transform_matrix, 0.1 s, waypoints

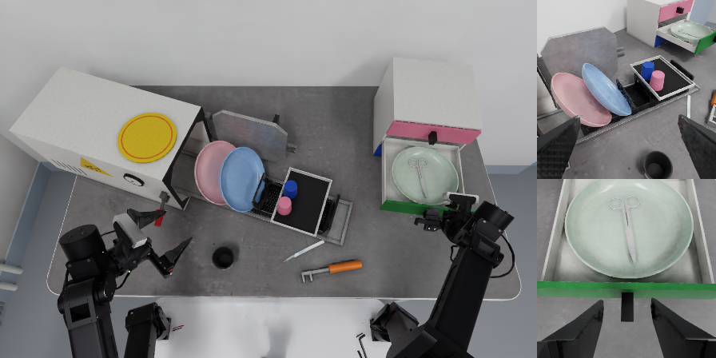R 279 -443 166, 64 -6 -77, -11 -99 -1, 41. L 201 213 292, 64 -65 -41, -71 -70 0, 85. Camera -3 3 982, 42 0 -91, 0 -100 0
right matrix: 0.760 -0.111 0.640 0.279 -0.092 -0.994 -0.063 -0.443 0.643 -0.011 -0.766 0.166; gripper: 0.041
left matrix: 0.284 -0.712 0.642 0.201 -0.292 -0.702 -0.649 0.213 0.913 -0.004 -0.407 0.292; gripper: 0.085

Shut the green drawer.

right matrix: 0.729 -0.115 0.675 0.270 -0.090 -0.993 -0.073 -0.443 0.679 -0.008 -0.735 0.166; gripper: 0.042
left matrix: 0.293 -0.708 0.642 0.201 -0.289 -0.706 -0.646 0.212 0.911 0.004 -0.412 0.292; gripper: 0.086
